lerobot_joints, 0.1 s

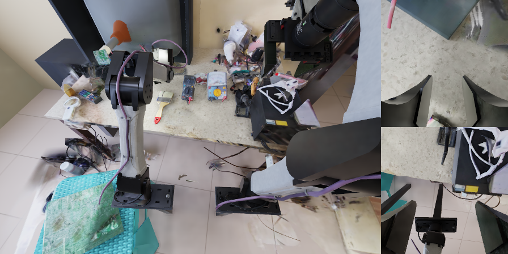R joints -12 85 111 -87 -6 -10, 276 -224 324, 51 1 -86, 0 -100 0, 87. L joints -5 131 88 10 -30 -14, 590 206 59, 77 44 -46, 47 -88 -6, 43. Camera -76 0 568, 56 4 -83, 4 -100 -2
{"right_j1.pos": -11.9, "right_j2.pos": 84.7, "right_j3.pos": 111.1, "right_j4.pos": -86.6, "right_j5.pos": -6.3, "right_j6.pos": -10.3, "right_grip.pos": 100, "left_j1.pos": -5.1, "left_j2.pos": 130.5, "left_j3.pos": 88.5, "left_j4.pos": 9.6, "left_j5.pos": -30.1, "left_j6.pos": -14.0, "left_grip.pos": 49}

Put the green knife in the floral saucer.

{"right_j1.pos": -11.9, "right_j2.pos": 84.7, "right_j3.pos": 111.1, "right_j4.pos": -86.6, "right_j5.pos": -6.3, "right_j6.pos": -10.3, "right_grip.pos": 100, "left_j1.pos": -4.5, "left_j2.pos": 129.0, "left_j3.pos": 86.3, "left_j4.pos": 1.2, "left_j5.pos": -56.0, "left_j6.pos": -34.2, "left_grip.pos": 49}
